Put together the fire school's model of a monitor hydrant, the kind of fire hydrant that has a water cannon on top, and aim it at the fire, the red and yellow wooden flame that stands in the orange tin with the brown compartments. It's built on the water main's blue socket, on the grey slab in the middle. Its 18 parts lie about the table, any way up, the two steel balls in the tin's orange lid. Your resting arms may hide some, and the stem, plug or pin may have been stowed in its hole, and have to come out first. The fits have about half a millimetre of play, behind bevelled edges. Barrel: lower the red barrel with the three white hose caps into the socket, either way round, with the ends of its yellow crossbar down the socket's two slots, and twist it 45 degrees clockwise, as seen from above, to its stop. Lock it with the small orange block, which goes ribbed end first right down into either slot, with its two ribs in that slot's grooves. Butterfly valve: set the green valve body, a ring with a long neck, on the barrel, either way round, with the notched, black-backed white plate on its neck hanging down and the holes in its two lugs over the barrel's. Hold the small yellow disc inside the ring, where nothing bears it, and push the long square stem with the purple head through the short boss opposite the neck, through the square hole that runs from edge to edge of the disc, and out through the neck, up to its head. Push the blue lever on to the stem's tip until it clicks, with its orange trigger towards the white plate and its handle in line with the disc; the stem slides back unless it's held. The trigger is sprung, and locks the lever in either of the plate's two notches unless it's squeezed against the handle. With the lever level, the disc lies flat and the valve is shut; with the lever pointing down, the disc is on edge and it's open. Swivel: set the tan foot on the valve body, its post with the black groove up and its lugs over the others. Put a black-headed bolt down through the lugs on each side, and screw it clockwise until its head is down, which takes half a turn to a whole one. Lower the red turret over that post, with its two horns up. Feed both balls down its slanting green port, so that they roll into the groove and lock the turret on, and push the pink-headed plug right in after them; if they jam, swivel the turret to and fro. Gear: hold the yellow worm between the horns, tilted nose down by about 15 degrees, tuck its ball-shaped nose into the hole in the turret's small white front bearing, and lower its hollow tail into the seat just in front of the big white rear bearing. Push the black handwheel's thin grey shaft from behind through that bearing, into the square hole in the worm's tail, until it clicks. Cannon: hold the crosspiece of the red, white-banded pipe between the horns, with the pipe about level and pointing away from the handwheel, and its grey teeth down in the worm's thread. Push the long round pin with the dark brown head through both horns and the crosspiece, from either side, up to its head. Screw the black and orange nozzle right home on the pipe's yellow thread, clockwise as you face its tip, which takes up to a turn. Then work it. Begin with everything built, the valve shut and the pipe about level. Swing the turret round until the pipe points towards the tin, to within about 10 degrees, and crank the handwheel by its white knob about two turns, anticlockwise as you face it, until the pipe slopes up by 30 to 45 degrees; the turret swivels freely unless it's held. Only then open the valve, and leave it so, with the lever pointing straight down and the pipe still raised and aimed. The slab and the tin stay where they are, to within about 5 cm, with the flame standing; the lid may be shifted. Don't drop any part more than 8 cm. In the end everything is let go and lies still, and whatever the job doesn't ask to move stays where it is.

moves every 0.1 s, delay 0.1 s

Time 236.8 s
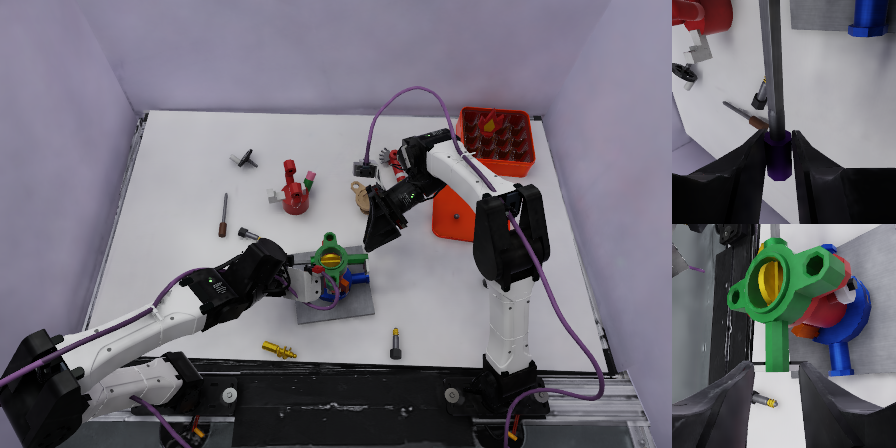C559 R516706361419540457496569572031 L467715353524574563506564423017

R494502501497502505500
R495501502498502505500
R495501502498502504500
R495501502498502504500
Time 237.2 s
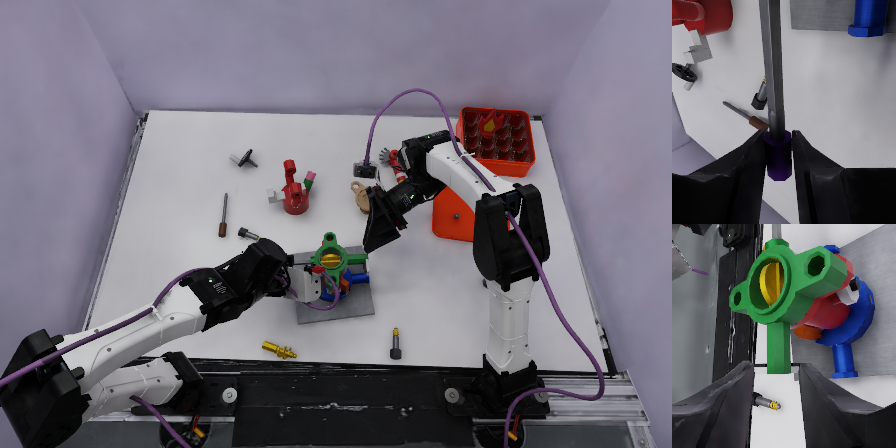C559 R516706361419539456496570571031 L467715353524574563506564423017

R495501501499501504500
R496501501
R498501501
hold
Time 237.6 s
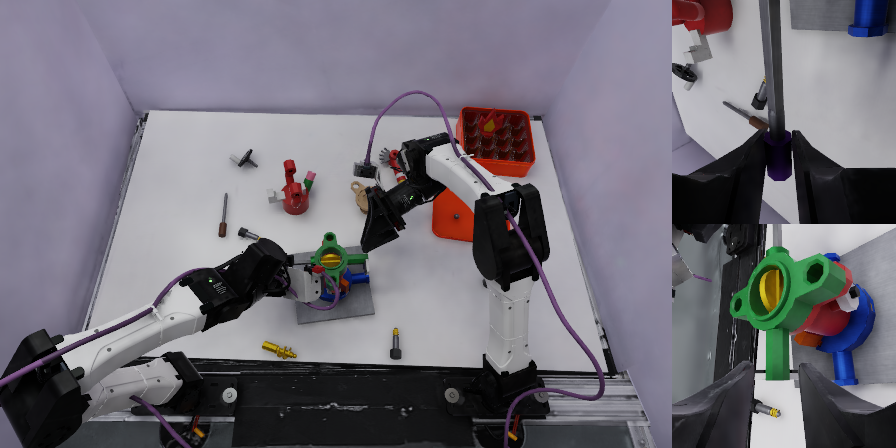C559 R515706361417536457494571570031 L467715353524574563506564423017

hold
hold
hold
R495504499
R490507498501501500500
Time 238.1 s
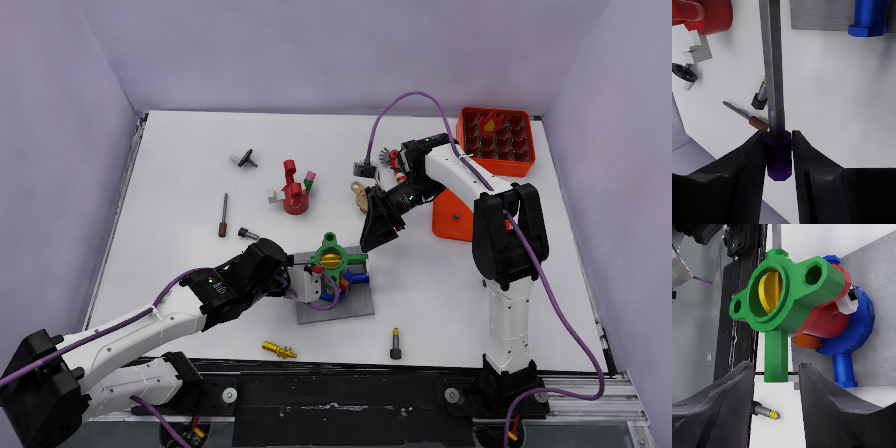C559 R514707361417535457494571570031 L467715353524574563506564423017

R490507498
R489506495
R489500495503499501500
R490500493505499501500
